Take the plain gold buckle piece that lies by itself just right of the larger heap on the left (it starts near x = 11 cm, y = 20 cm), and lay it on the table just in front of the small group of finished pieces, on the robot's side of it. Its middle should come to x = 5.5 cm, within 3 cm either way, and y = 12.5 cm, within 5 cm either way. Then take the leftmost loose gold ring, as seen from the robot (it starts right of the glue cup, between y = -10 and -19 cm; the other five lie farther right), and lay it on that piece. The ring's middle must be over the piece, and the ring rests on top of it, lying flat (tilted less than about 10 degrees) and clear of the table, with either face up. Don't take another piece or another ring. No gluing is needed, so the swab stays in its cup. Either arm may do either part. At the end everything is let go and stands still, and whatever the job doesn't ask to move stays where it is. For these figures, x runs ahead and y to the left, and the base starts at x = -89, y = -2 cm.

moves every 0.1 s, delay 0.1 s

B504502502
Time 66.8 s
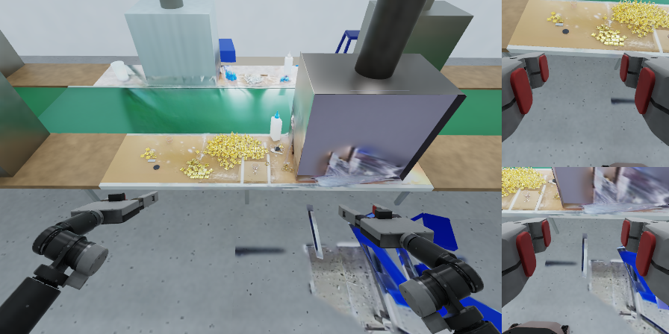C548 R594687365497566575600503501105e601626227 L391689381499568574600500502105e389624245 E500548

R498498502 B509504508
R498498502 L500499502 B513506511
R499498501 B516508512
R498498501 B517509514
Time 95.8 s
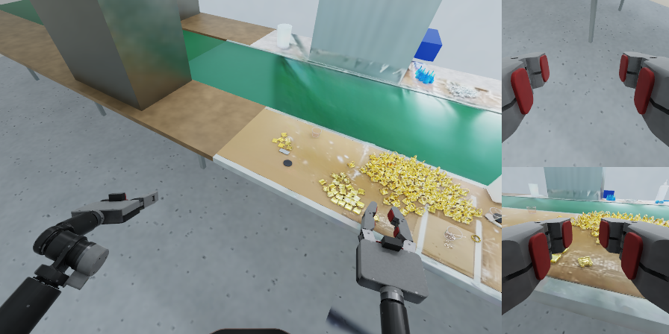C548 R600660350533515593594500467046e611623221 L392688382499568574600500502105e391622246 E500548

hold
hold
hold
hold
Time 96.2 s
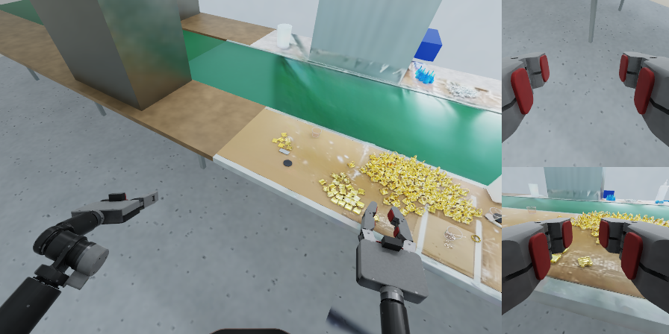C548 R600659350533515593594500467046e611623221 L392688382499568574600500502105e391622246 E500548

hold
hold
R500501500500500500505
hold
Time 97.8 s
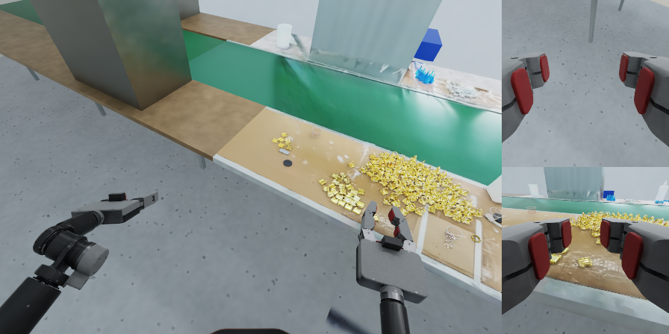C548 R600659350533515593594500467047e611623221 L392688382499568574600500502105e391622246 E500548

hold
hold
hold
hold
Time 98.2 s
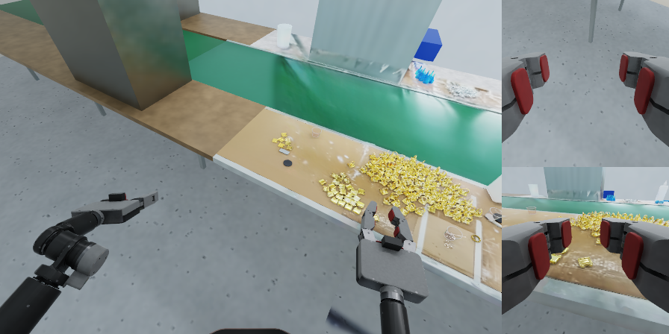C548 R600659350533515593594500467048e611623221 L392688382499568574600500502105e391622246 E500548

hold
hold
hold
hold
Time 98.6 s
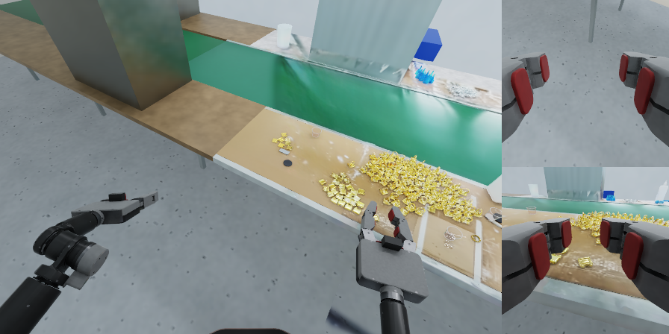C548 R600659350533515593594500467048e611623221 L392688382499568574600500502105e391622246 E500548

hold
hold
R500500500500500500505
hold
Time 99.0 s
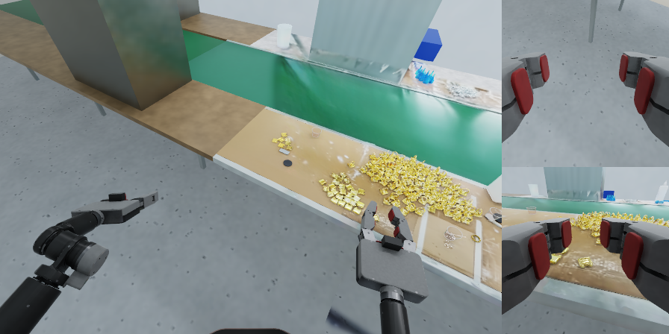C548 R600659350533515593594500467047e611623221 L392688382499568574600500502105e391622246 E500548

hold
hold
R500500499500500500506
R500500500
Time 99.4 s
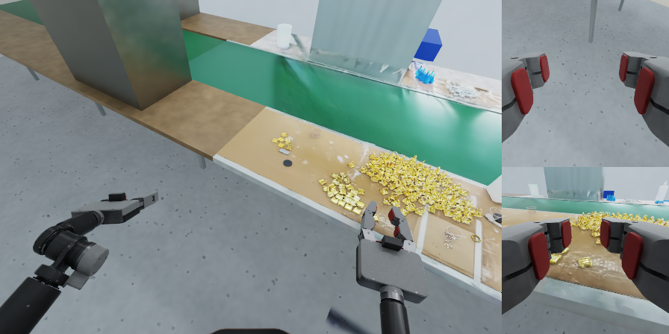C548 R600659350533515593594500467048e611623221 L392688382499568574600500502105e391622246 E500548

hold
hold
hold
hold
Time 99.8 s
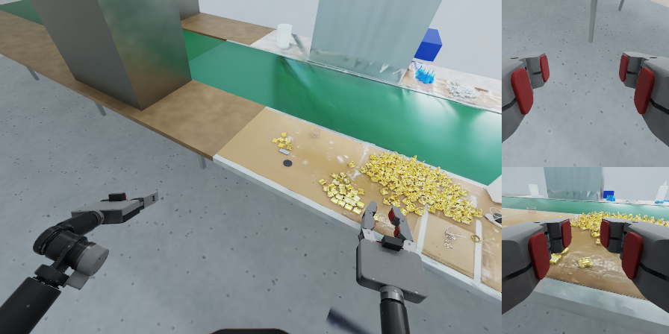C548 R600659350533515593594500467048e611623221 L392688382499568574600500502105e391622246 E500548

hold
hold
R500501500500500500505
hold
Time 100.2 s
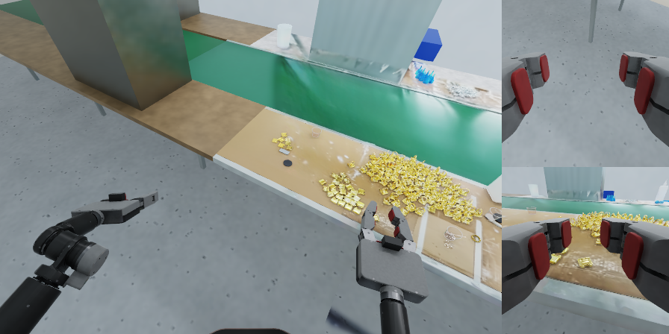C548 R600659350533515593594500467048e611623221 L392688382499568574600500502105e391622246 E500548

hold
hold
R500500500500500500505
hold
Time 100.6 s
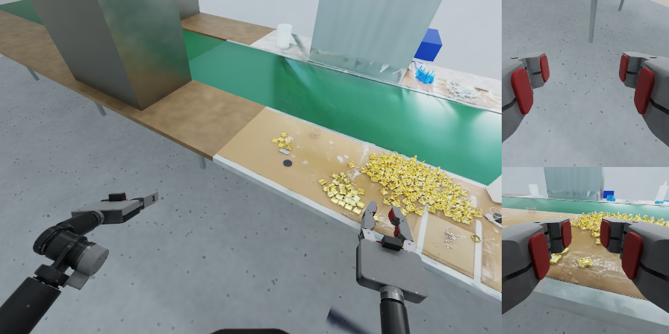C548 R600659350533515593594500467047e611623221 L392688382499568574600500502105e391622246 E500548

hold
hold
hold
hold
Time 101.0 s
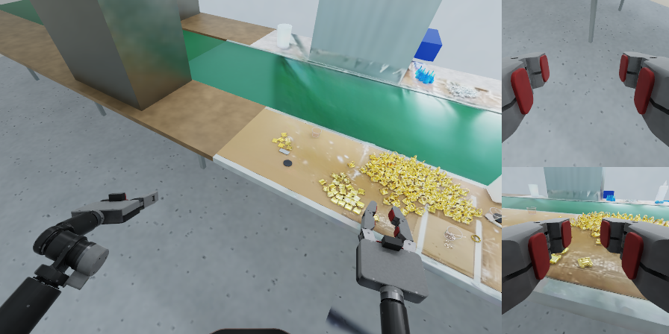C548 R600659350533515593594500467047e611623221 L392688382499568574600500502105e391622246 E500548

hold
hold
hold
hold
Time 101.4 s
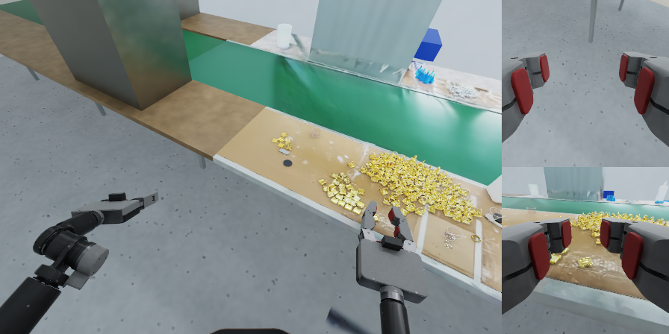C548 R600659350533515593594500467047e611623221 L392688382499568574600500502105e391622246 E500548

hold
hold
hold
R500508498500493500500
